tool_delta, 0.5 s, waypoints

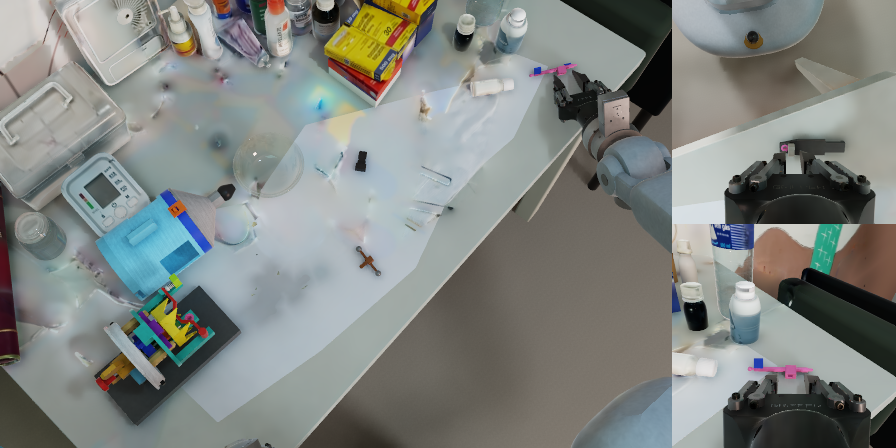R 402 1262 750, -12 51 85, 97 -11 20, 31. L -135 1255 96, -15 97 19, -89 -5 -46, 17. Camera 1280, 0 94 35, 100 0 0

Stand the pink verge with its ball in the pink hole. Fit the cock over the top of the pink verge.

R498500508499500500469 L500499508501500499483
